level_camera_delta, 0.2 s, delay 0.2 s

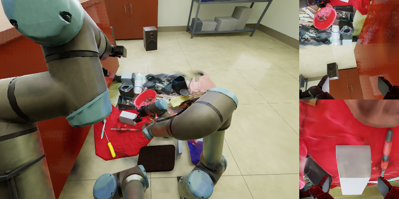R -135 797 559, -67 71 21, -30 0 -95, 88. L -164 200 424, -13 56 82, -99 -15 -6, 88. Camera 889, -2 73 68, 100 2 0

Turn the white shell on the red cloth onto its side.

R468532508500501500500 L500500500
